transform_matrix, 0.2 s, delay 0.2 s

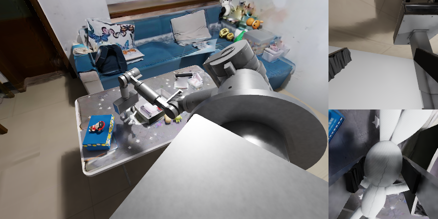R 663 -455 88, 8 0 -100, -7 -100 -1, 46. L 542 449 161, -73 0 -68, 0 -100 0, 96. Base. Head -53 48. Camera 40 -49 918, 41 -53 -75, -80 -60 -1
right matrix: 0.995 -0.071 0.076 0.663 -0.072 -0.997 0.003 -0.455 0.076 -0.009 -0.997 0.088; gripper: 0.046
left matrix: 0.685 -0.003 -0.729 0.542 -0.005 -1.000 0.000 0.449 -0.729 0.004 -0.685 0.161; gripper: 0.096
base: 0.000 0.000 0.000
head: -0.916 0.839

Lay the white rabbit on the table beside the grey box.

right matrix: 0.972 -0.235 0.004 0.655 -0.235 -0.972 -0.004 -0.409 0.004 0.003 -1.000 0.072; gripper: 0.001
left matrix: 0.684 -0.003 -0.729 0.542 -0.005 -1.000 0.000 0.450 -0.729 0.004 -0.684 0.161
head: -0.915 0.839
